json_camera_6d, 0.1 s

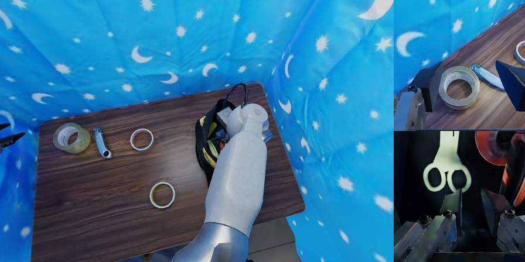R 126 108 707, 2 43 90, 86 -47 20, 23. L -527 -2 523, 37 -44 82, 88 44 -16, 60. Camera 758, 0 -35 -94
{"right": {"position": [0.126, 0.108, 0.707], "rotation": [-0.512, -0.773, 0.375, 0.859, -0.471, 0.202], "gripper": 0.023}, "left": {"position": [-0.527, -0.002, 0.523], "rotation": [0.290, -0.783, -0.550, 0.881, 0.443, -0.165], "gripper": 0.060}}

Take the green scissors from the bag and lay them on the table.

{"right": {"position": [0.127, 0.109, 0.709], "rotation": [-0.513, -0.771, 0.377, 0.858, -0.473, 0.202], "gripper": 0.022}, "left": {"position": [-0.527, -0.002, 0.523], "rotation": [0.290, -0.783, -0.550, 0.882, 0.442, -0.164], "gripper": 0.060}}
